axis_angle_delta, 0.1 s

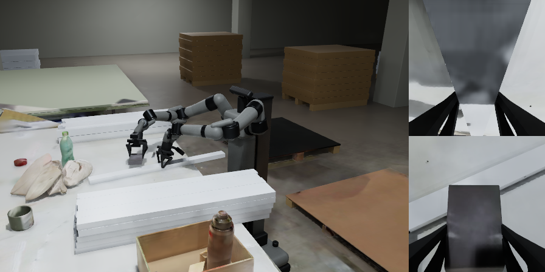R 636 -145 68, 32 52 -79, 85 -52 0, 66. L 525 -63 25, 30 -3 -95, 10 100 0, 46. Base. Camera 1276 1587 848, -50 -80 -34, -85 53 0

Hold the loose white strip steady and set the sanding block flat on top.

right position: 2.4 3.5 -0.5; rotation: 0.60 0.76 -0.27 0.3; gripper: 5.5
left position: 0.0 0.0 0.0; rotation: -0.44 0.57 -0.70 0.1; gripper: 3.3
base: 0.0 0.0 0.0
